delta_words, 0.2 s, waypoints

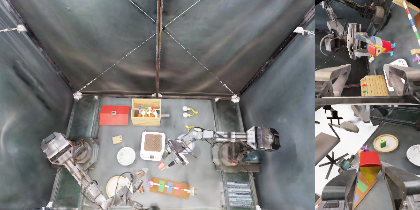R 52 989 136, -72 37 -59, -55 21 81, 30. L -40 938 83, 75 36 55, -15 91 -38, 68. Camera 1233, 2 90 43, 100 -2 0

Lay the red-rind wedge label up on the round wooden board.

R left 3 up 5 tipnear 6 cw 1 tipleft 5 close 15 L right 25 up 6 away 12 tipaway 2 tipright 3 open 1
